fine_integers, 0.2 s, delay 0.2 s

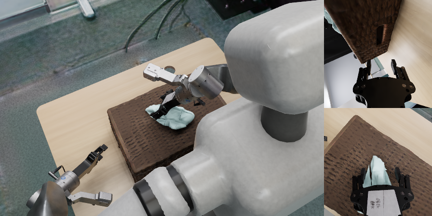R 387 45 165, 46 35 -82, 61 -79 0, 69. L 357 279 84, 49 -77 -42, 0 47 -88, 48. Camera -159 295 1100, 48 -23 -84, -45 -89 -2
38651,4464,16548,-26696,-9043,-8485,6870,35714,27870,8377,-3646,23030,-13733,4819

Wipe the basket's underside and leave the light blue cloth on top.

38411,2849,22178,-26408,-8957,-9036,6977,35723,27876,8372,-3647,23049,-13732,4920
